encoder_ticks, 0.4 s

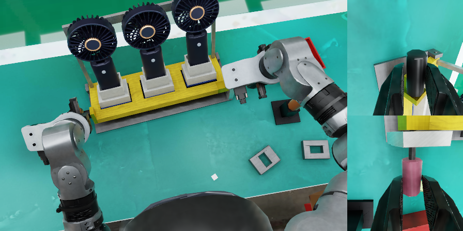R joints -54 -54 48 15 -8 19 67, 321 -190 47, 15 16 -98, 99 6 16, 18. L joints -20 9 7 -20 -95 -5 90, 300 186 60, 48 4 -87, 87 7 49, 19. Camera 98 16 731, 24 -4 -97, -17 -99 0
1438,1429,2598,2222,1957,2259,2812,18,1824,2155,2126,1825,966,1993,3067,19

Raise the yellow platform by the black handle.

1439,1443,2597,2207,1959,2263,2807,0,1825,2152,2125,1817,969,1994,3046,0
